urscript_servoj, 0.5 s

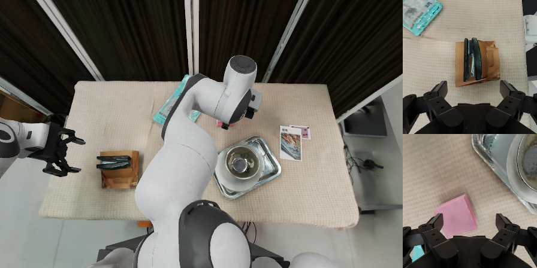R joints -100 -56 108 -116 63 120 38, 568 -106 98, 3 -2 -100, -96 29 -3, 85. L joints 20 -12 13 -149 -23 123 87, 350 393 184, 4 -42 -91, -99 -10 1, 85. Camera 182 -13 877, 37 2 -93, 6 -100 1
servoj([-1.7487, -0.9707, 1.8876, -2.0219, 1.0947, 2.0985, 0.6708]) # right
rq_move(0) # right
servoj([0.3445, -0.2063, 0.2347, -2.6000, -0.4033, 2.1543, 1.5178]) # left
rq_move(0) # left

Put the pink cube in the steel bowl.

servoj([-1.8892, -0.9665, 1.9570, -1.8585, 1.0273, 2.0450, 0.4051]) # right
rq_move(1) # left
